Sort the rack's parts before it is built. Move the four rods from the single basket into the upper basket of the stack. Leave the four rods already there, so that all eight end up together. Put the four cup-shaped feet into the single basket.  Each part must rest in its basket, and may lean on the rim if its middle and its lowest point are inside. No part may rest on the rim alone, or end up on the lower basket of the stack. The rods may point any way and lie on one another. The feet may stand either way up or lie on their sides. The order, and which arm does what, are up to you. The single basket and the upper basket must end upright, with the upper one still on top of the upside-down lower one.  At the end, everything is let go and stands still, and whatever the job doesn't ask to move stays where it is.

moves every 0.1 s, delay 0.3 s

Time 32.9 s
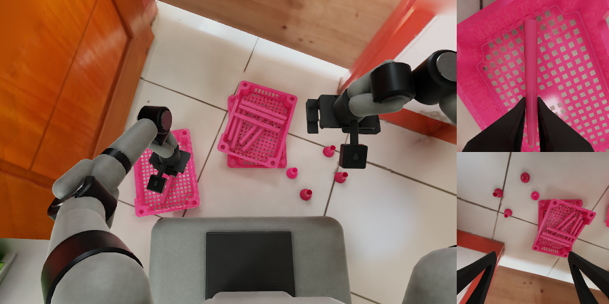C573 R557656309499600502400499501089e617599248 L461730302494596473404503529015e442628265

L510470513501483499490e494469507
L511475515502482499490
L502486509501489501490
L495496502500497502490
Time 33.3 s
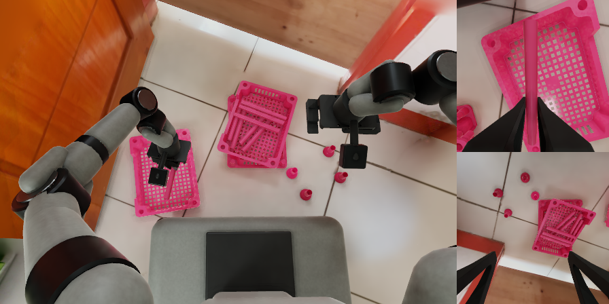C573 R557656309499600502400499501089e617599248 L466715303501596471401505516015e436617266

L495500500
L496500500
L497500499
L497500499
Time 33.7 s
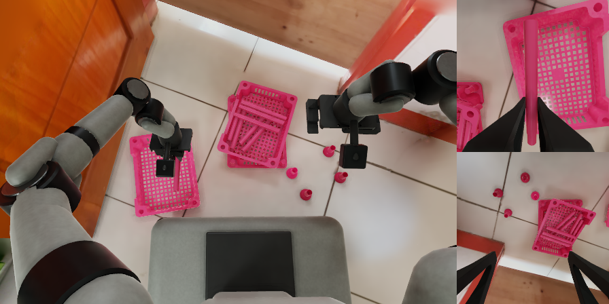C573 R557656309499600502400499501089e617599248 L468709307505596473400506503015e435612266

L497501499
L498500500
hold
hold
hold
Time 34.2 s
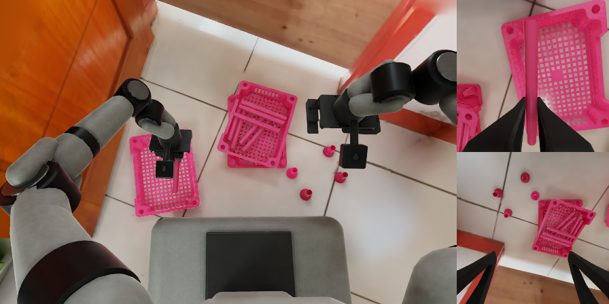C573 R557656309499600502400499501089e617599248 L468710307504596473400505504015e435612266

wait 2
L507500504500494500490
L515499509500490500490
L524498514500485501490
L533496519501482500490
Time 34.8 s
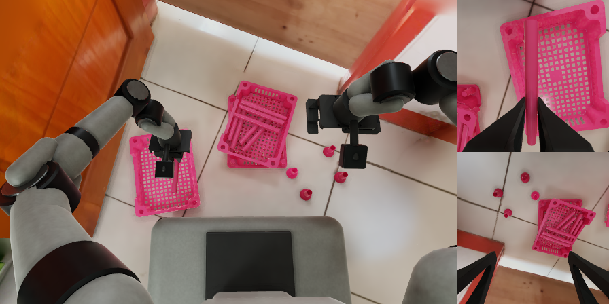C573 R557656309499600502400499501089e617599248 L468710307505596472400505500015e436612267

L539496519501482499490
L537496519500482500490
L537497518500482500490
L539496518500482500490e506512501
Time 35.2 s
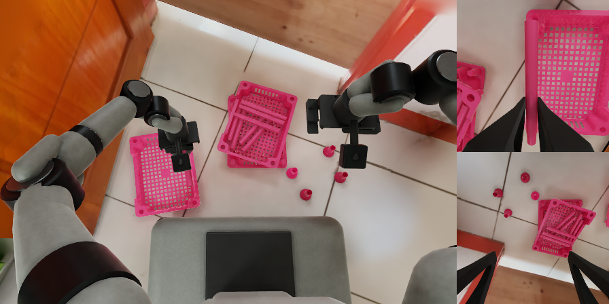C573 R557656309499600502400499501089e617599248 L475710312509596474403503477015e437612268

L539496517500482500490e506513501
L539498515500481498490
L538500512499482499490
L538499513499482499490
